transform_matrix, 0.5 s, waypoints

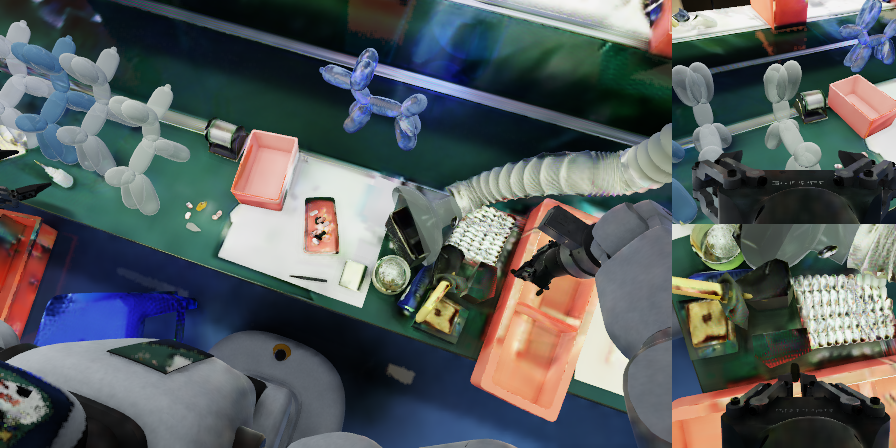R 430 -489 164, 4 11 -99, 95 -32 0, 9. L 296 463 275, 75 -29 -60, -37 -93 -2, 102. Camera 144 -198 966, 31 11 -94, 33 -95 0
right matrix: 0.313 0.949 0.036 0.430 0.943 -0.315 0.111 -0.489 0.117 -0.001 -0.993 0.164; gripper: 0.009
left matrix: 0.549 -0.372 0.749 0.296 -0.234 -0.928 -0.289 0.463 0.802 -0.017 -0.597 0.275; gripper: 0.102

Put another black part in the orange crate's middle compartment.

right matrix: 0.319 0.947 0.037 0.433 0.941 -0.321 0.107 -0.564 0.113 0.000 -0.994 0.142; gripper: 0.005
